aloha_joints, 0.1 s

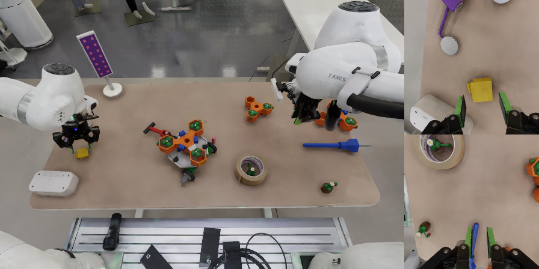R joints 1 -22 13 -135 4 114 -84, 421 -298 174, -1 0 -100, 99 11 -1, 25. L joints -20 -13 21 -148 24 125 -42, 391 464 43, -13 27 -95, 42 -86 -30, 54. Camera -10 -1 721, 56 2 -83, 0 -100 -2
[-0.353, -0.230, 0.362, -2.575, 0.424, 2.185, -0.737, 0.63, 0.017, -0.376, 0.225, -2.361, 0.077, 1.997, -1.466, 0.28]

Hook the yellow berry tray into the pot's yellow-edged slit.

[-0.352, -0.206, 0.370, -2.587, 0.429, 2.221, -0.741, 0.63, 0.017, -0.376, 0.225, -2.361, 0.077, 1.997, -1.466, 0.29]
